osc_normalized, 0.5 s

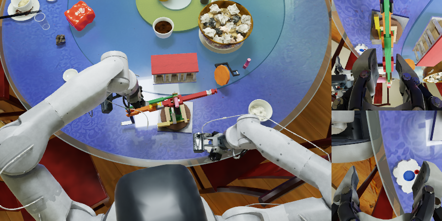R 289 -171 94, -5 48 -87, 100 -2 -7, 91. L 435 80 250, 5 -20 -98, 98 19 1, 27. Camera 58 -22 1139, 36 1 -93, 1 -100 -1

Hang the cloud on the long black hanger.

[0.214, -0.249, -0.137, 0.024, -0.060, 0.451, -0.46, 0.000, 0.000, 0.000, 0.000, 0.000, 0.000, 0.56]
